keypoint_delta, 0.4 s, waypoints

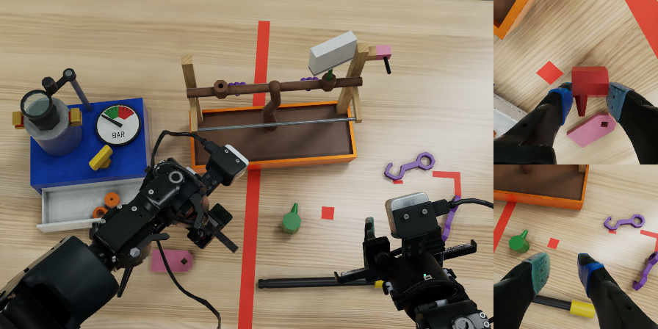R 172 761 189, -17 64 75, 97 0 23, 23. L -69 880 223, 8 99 10, 74 0 -67, 30. Camera 910, 0 94 33, 100 0 0

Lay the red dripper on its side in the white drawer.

R500500500504500501496500499 L469461494486496548526495504
